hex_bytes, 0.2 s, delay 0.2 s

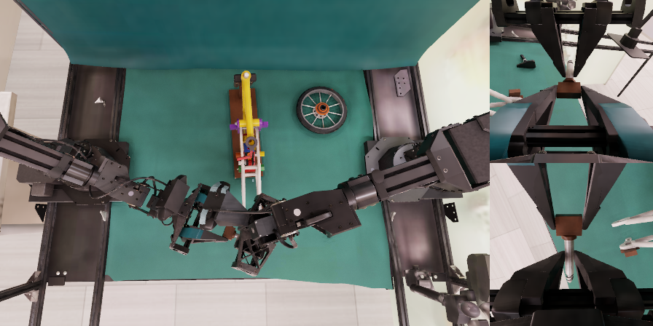R 13 583 -41, -26 94 -21, 32 29 90, 9. L -32 581 -25, 91 16 -37, -32 -28 -90, 27. Camera 793, 2 97 22, 100 -2 0

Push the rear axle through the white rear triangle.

8027FE7F57FE7FF80494D80880E7FE7F6804803FFF
